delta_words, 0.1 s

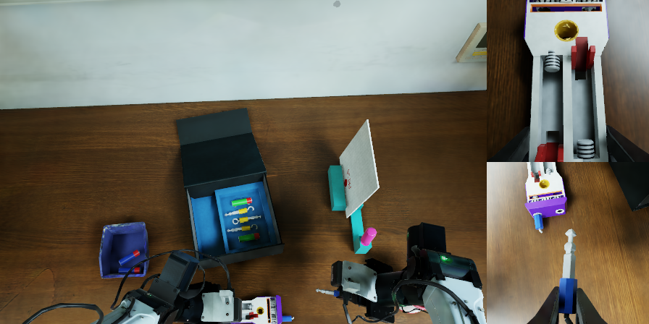R 184 814 141, -60 80 8, 15 2 99, 11. L -52 921 123, 63 77 1, 2 -1 -100, 44. Camera 941, -1 88 47, 100 1 0

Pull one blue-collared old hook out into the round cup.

R right 71 up 23 away 12 tipnear 6 cw 17 tipright 14 close 11 L right 0 close 14
